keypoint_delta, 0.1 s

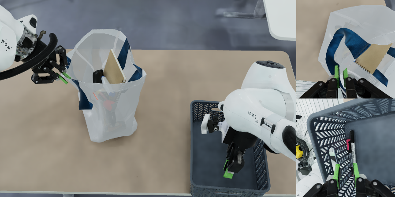R 232 926 378, -20 89 -42, 18 45 88, 23. L -254 817 633, 43 90 9, 65 -38 66, 7. Camera 1045, 0 83 56, 100 0 0

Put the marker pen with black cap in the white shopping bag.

R501513495501499496501503504 L500500500495503495505498504
